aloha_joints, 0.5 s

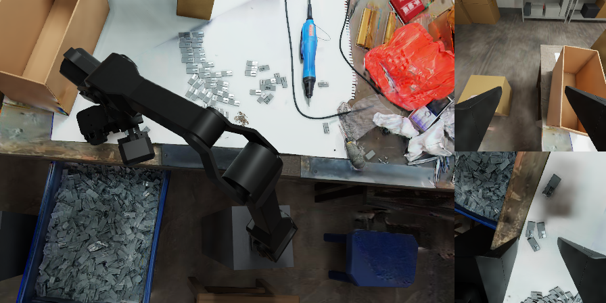R joints 51 118 89 -63 0 -57, 238 -14 46, -2 -2 -100, 95 31 -2, 53. L joints 0 69 74 -44 0 1, 350 307 291, 77 0 -64, -1 -100 -1, 85. Camera 16 -80 803, 22 -18 -96, -3 -98 18
[-0.004, 1.205, 1.286, -0.769, -0.001, 0.014, 0.99, 0.898, 2.058, 1.552, -1.093, 0.003, -0.987, 0.62]

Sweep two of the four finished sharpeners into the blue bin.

[-0.004, 1.205, 1.286, -0.769, -0.001, 0.014, 0.99, 0.913, 2.089, 1.477, -0.982, 0.010, -0.988, 0.63]
